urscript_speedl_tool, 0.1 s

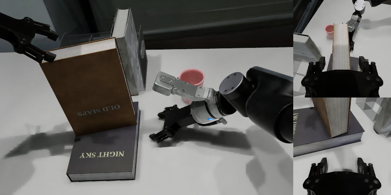R -67 658 528, -76 60 25, 32 0 95, 67. L -251 361 523, 74 67 8, 12 0 -99, 67. Camera 675, -11 71 69, 99 15 0

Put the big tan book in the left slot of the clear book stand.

speedl(in_tool([0.000, 0.000, 0.000, 0.00, 0.00, 0.00]), a=5) # right
rq_move(1) # right
speedl(in_tool([-0.001, -0.015, 0.079, 0.05, 0.00, 0.01]), a=5) # left
rq_move(0) # left
